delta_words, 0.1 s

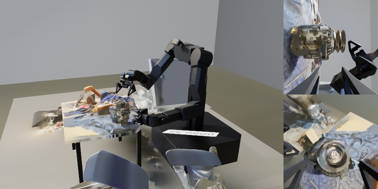R -136 601 1676, -40 65 -65, -85 0 52, 100. L -47 700 1555, -72 -1 69, 0 -100 -1, 39. Camera 827, 0 34 94, 100 0 0

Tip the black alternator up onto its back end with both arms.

R down 2 away 1 tipaway 0 open 1 L right 1 down 1 tipaway 0 open 1
